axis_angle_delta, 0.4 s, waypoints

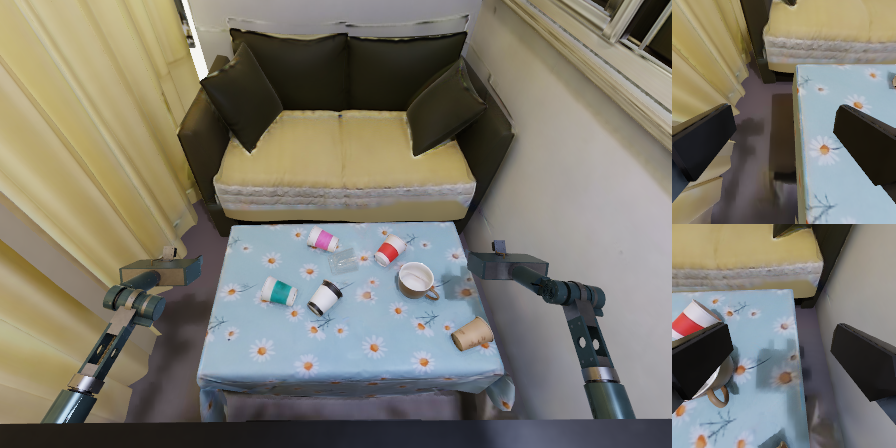R 608 -416 183, 75 0 -66, -2 -100 -2, 80. L 600 413 169, 74 1 -67, 1 -100 0, 80. Base. Camera 107 1 912, 64 -1 -77, -1 -100 1

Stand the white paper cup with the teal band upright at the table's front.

right position: 0.0 0.0 -0.4; rotation: -0.07 -0.79 -0.61 0.1
left position: 0.0 0.0 -0.3; rotation: -0.20 -0.98 0.05 0.1
base: 0.0 0.0 0.0
